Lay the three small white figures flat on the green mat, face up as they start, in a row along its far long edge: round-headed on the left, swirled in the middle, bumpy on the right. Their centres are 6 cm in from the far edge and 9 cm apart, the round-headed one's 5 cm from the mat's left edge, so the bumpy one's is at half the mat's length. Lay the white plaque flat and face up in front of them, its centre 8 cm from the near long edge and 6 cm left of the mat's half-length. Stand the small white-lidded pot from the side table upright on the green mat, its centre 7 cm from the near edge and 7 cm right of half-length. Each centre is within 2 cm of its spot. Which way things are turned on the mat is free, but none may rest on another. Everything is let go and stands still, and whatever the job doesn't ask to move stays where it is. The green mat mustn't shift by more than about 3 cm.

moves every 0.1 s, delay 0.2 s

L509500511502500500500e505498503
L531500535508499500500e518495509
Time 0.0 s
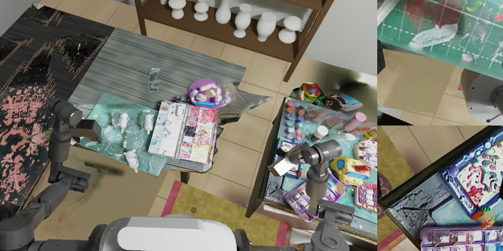C563 R600776350502596529581482556094e628763296 L387775374502600503600498494094e373755327

L556494563515499500500e531489516
L570487575519500501500e539485520
L567482568519501502500e537485517
L546486544514501502500e526490510
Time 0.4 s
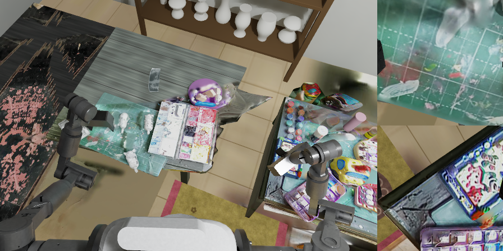C563 R600776351502596529581482556094e628763296 L404772394503598519600498494094e380751331

L518495516505501501500e511497503
L502502501
L499504497
L499504497
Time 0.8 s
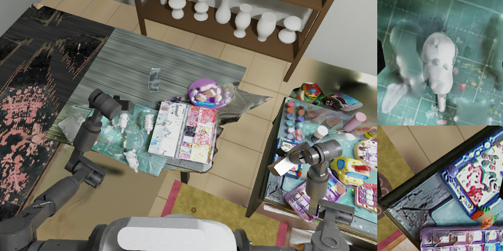C563 R600776350502596529581482556094e628763296 L422767409503593535600499492094e390747335

L499504497
L499504497
L499504498
L500502499
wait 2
L499502499
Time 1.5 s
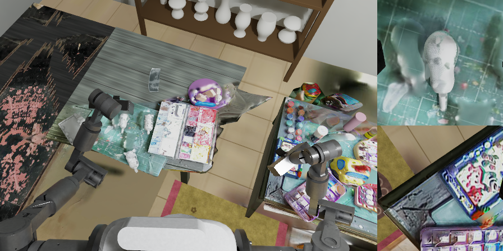C563 R600776350502596529581482556094e628763296 L421767409503594535600500492094e390747335

L500502499
hold
L499506500500500500471
L499512501500501500471
L499512500500501500489
L499512500
L499514500
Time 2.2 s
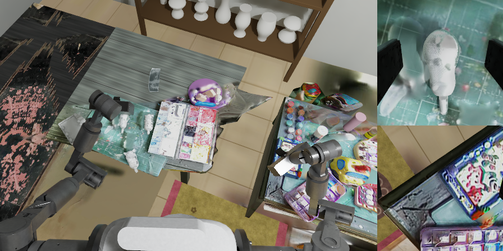C563 R600776350502596529581482556094e628763296 L421770409503594535600499492065e389749334

L499515500500501500500
L499515500
L500511500
L500510500
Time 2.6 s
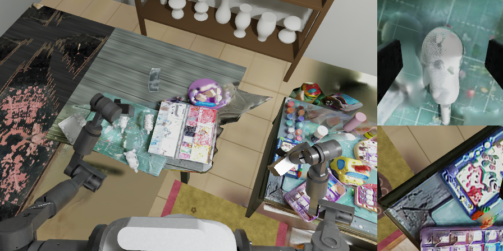C563 R600776350502596529581482556094e628763296 L421775409504594535600499491065e388751331

L499511500
L499511500
L499508500
L500507499
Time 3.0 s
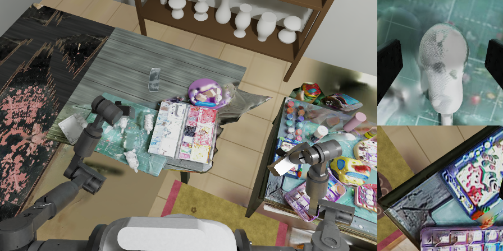C563 R600776350502596529581482556094e628763296 L421779409504594535600499491065e387753330

L500508499
L500507499
L499504500499500500460
L499503500499501500460
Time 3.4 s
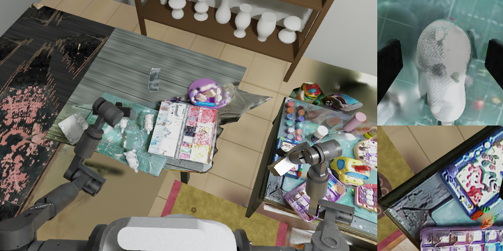C563 R600776350502596529581482556094e628763296 L421782409504594535600499491065e387755329

L500502499500500500460
L500501499500500500460
L500494499500500500460
L500488500500500501460
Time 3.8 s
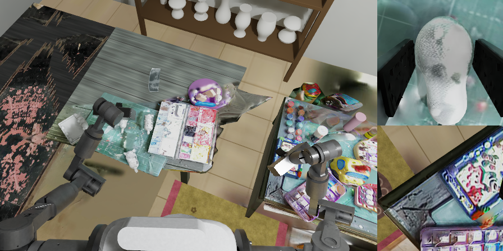C563 R600776350502596529581482556094e628763296 L421783409504594535600499491045e387755329

L498487503500507500490
L495489505500513500490
L495494503500508500490
L498498501
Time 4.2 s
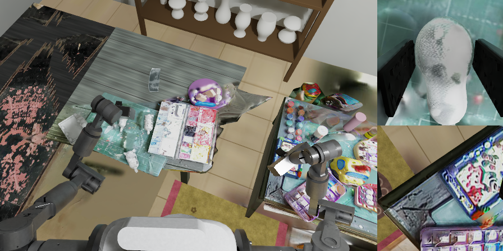C563 R600776350502596529581482556094e628763296 L420779410506594534599500483045e386753330

hold
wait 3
L498501504500501501490e498497502
L492503514499504501490e493491506
L483505527499507501490e486483512
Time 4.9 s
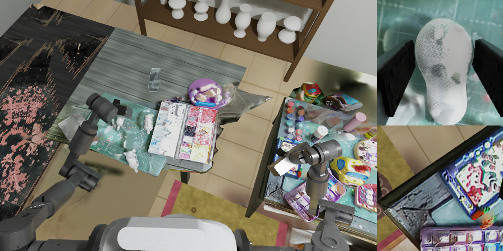C563 R600776350502596529581482556094e628763296 L419778411507594534598500479045e383751332

L473504536499507501490e480476515
L466503540499507501490e477471516
L463500540500506500490e476470515
L463498536501505499490e478472512
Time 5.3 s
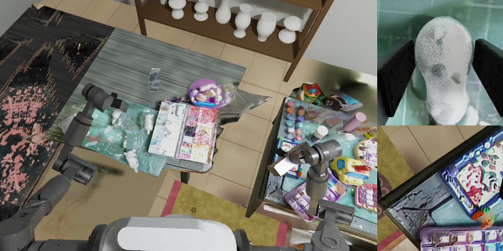C563 R600776350502596529581482556094e628763296 L412780423509594532595501469045e377744336

L467497528501503498490e482477509
L479497517e489486505
L492498507e495495502
L499499501
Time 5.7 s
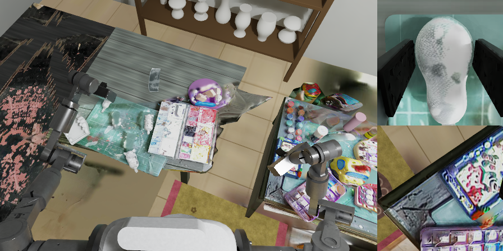C563 R600776350502596529581482556094e628763296 L398780437512594532593501463045e370734341

hold
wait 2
L499505500
L500508500
L500508500
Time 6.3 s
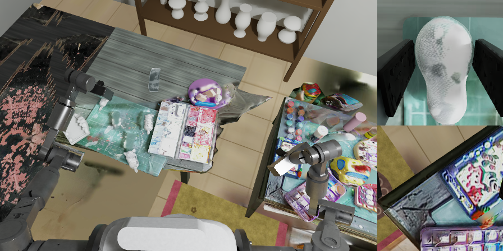C563 R600776350502596529581482556094e628763296 L396779438512594532593501464045e368732342

L500507500
L500505500501501500522
L500502500501501500522
L499501500500500500518
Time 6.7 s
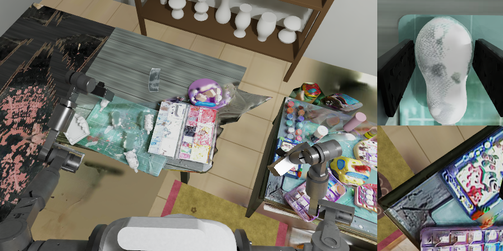C563 R600776350502596529581482556094e628763296 L396782438513594532593500463046e368733341

hold
L500493500
L500487500
L500479500
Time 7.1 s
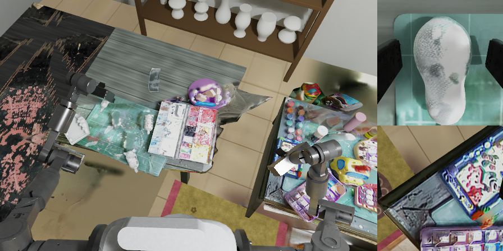C563 R600776350502596529581482556094e628763296 L396782438513594532593500463066e368733341

L500472500
L510468495500492500500
L519467490500484500500
L514481493500490500500
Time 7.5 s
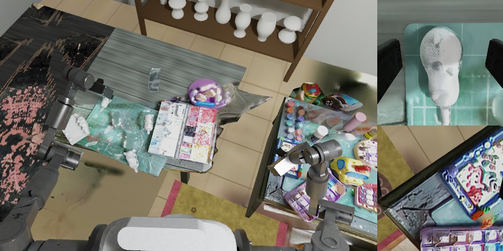C563 R600776350502596529581482556094e628763296 L397773437512594533594500465066e369730343

L504495499
hold
hold
hold
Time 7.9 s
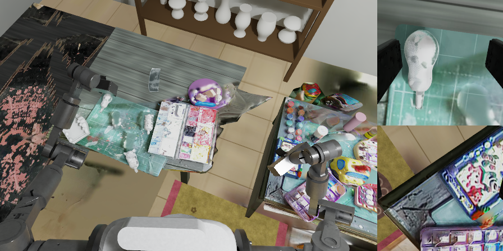C563 R600776350502596529581482556094e628763296 L403766435509594534597499476066e374729344

hold
L508502497e505503500
L528508488499498502500e520510499
L551513477498495503500e539518497
L571514468498493502500e554523493
L579510461499491501500e562524489
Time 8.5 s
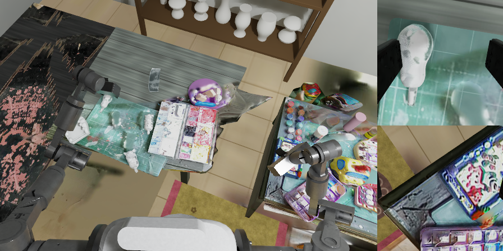C563 R600776350502596529581482556094e628763296 L408768432505594533598502480066e379732343

L578503458501490500500e563522485
L571496459502490498500e558517483
L555493466502491497500e547511484
L533494478501494498500e530506490
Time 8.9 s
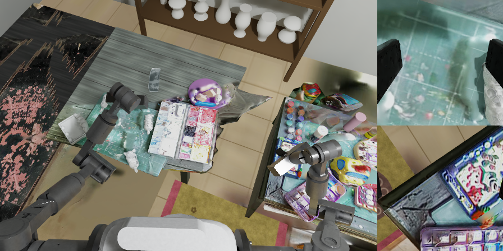C563 R600776350502596529581482556094e628763296 L438771415500594533600502494066e401741338

L513498491e512502496
L502500498
hold
hold
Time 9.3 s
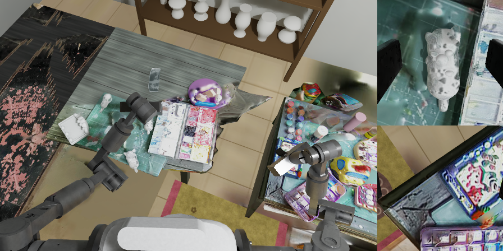C563 R600776350502596529581482556094e628763296 L451769407500594535600500500066e413744334

hold
L500503501500501500486
L499506502500502500486
L498508502500502500495e482500505
L498507502500502500500e479498507
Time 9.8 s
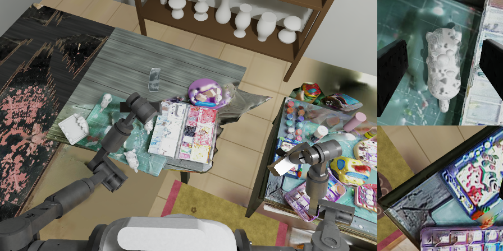C563 R600776350502596529581482556094e628763296 L451770407500594535600500500054e412744334

L498506502
L499505502500502500500
L499505502e486498504
L500504501500502500500e484496505
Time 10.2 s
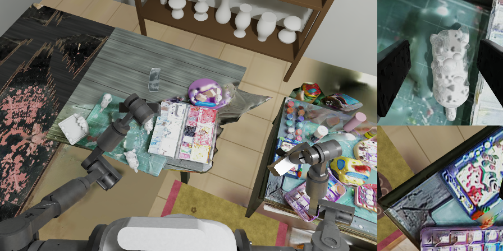C563 R600776350502596529581482556094e628763296 L450772408501594535600500498052e406744335

L498504501
L499504501
L500503500
L500503500e490497504
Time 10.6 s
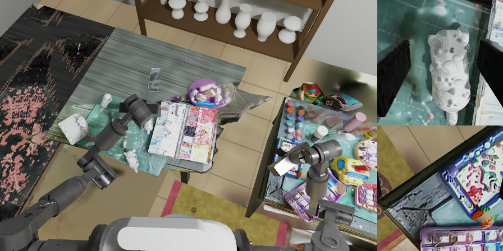C563 R600776350502596529581482556094e628763296 L450774408502594535600500495052e402743337

L500503500e488496505
L499502501
L500502501
L500502500
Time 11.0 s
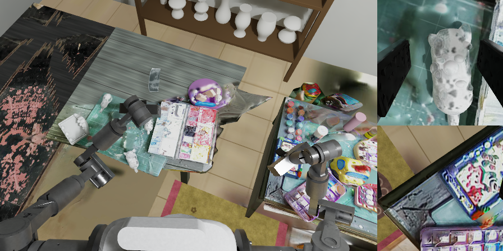C563 R600776350502596529581482556094e628763296 L450776408502594534600500495052e400743337

L500503500
L500503500e491497503
L500502500500501500500e489496504
L499502501
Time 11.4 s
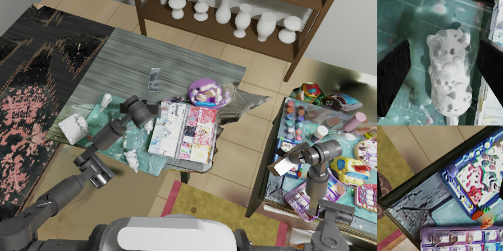C563 R600776350502596529581482556094e628763296 L450777408502594534600499495052e399743338

L500502501
L500502500
L500502500
hold
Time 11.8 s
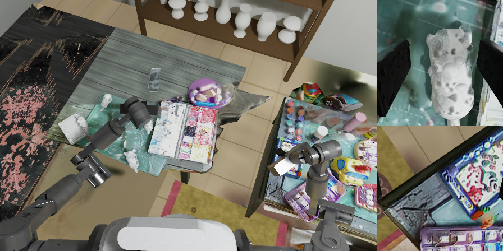C563 R600776350502596529581482556094e628763296 L450777409502594535600499495052e397742338

Le495498502
Le495498502
hold
hold
hold
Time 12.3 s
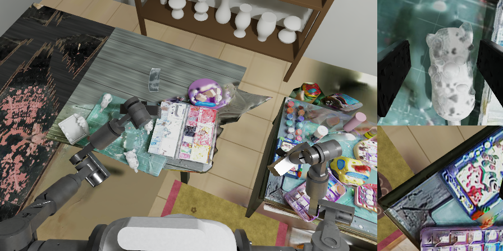C563 R600776350502596529581482556094e628763296 L450778408502594534600500494052e396742339

L501502500
L503505501
L502508501
L500508500
L500506500
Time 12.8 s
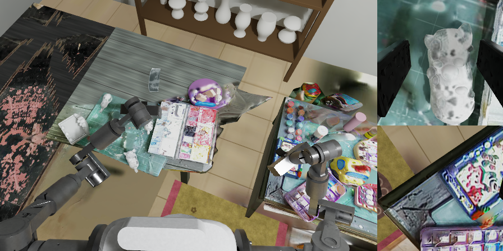C563 R600776350502596529581482556094e628763296 L450779409502594534600499494052e396742339

L500505500
L500506500e493499501
L500505500e493498502
L499503500500501500460
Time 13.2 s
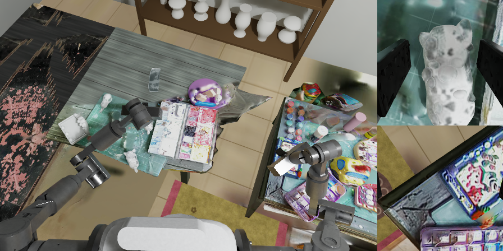C563 R600776350502596529581482556094e628763296 L451782409503594534600499494052e396743338

L500502500500500500460
L500501500500500500460
L500500500500500500460
L500494500500500500460
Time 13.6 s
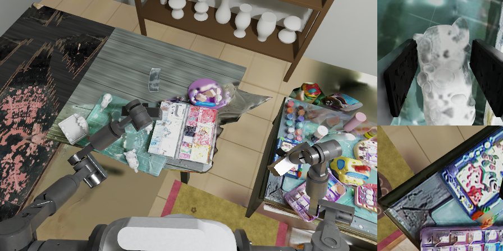C563 R600776350502596529581482556094e628763296 L451783409503594535600499494041e394742339

L500487500
L500486500
L500488500
L500494500
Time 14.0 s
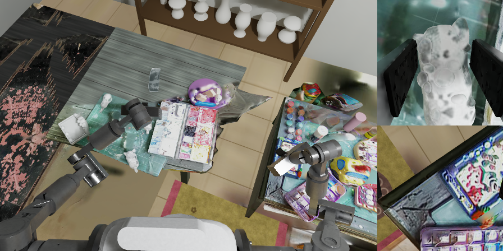C563 R600776350502596529581482556094e628763296 L450781409502594534600500494041e394741339

hold
hold
hold
L496500504500503500490
